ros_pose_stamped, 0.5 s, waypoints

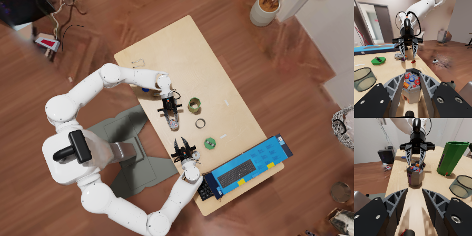R 423 -119 69, 7 86 -51, 100 -9 0, 36. L 436 -9 82, -20 -92 -34, -98 21 0, 31. Camera 388 -162 1407, 6 12 -99, 90 -43 0
right_pose: {position: {x: 0.4227, y: -0.1194, z: 0.0690}, orientation: {x: -0.640, y: -0.586, z: -0.365, w: 0.336}}
right_gripper: {position: 0.0356}
left_pose: {position: {x: 0.4361, y: -0.0093, z: 0.0819}, orientation: {x: 0.513, y: -0.637, z: 0.361, w: 0.448}}
left_gripper: {position: 0.0312}

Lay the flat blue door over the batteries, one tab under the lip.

right_pose: {position: {x: 0.4227, y: -0.1191, z: 0.0690}, orientation: {x: -0.640, y: -0.586, z: -0.366, w: 0.337}}
right_gripper: {position: 0.0345}
left_pose: {position: {x: 0.4283, y: 0.0302, z: 0.1072}, orientation: {x: 0.515, y: -0.683, z: 0.325, w: 0.403}}
left_gripper: {position: 0.0323}
